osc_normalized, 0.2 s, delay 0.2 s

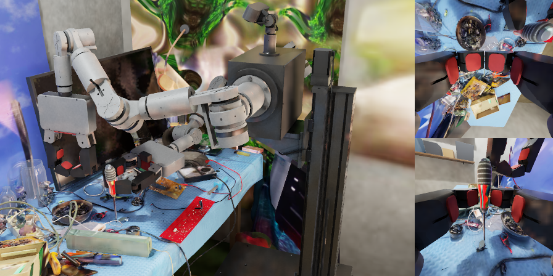R 429 349 161, 29 95 -11, 96 -28 11, 3. L 525 410 191, 0 0 -100, -100 0 0, 0. Camera -420 1593 866, 35 -87 -34, -93 -37 0

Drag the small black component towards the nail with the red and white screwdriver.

[0.020, -0.023, 0.007, 0.000, 0.023, -0.005, 1.00, 0.000, 0.000, 0.000, 0.000, 0.000, 0.000, 1.00]
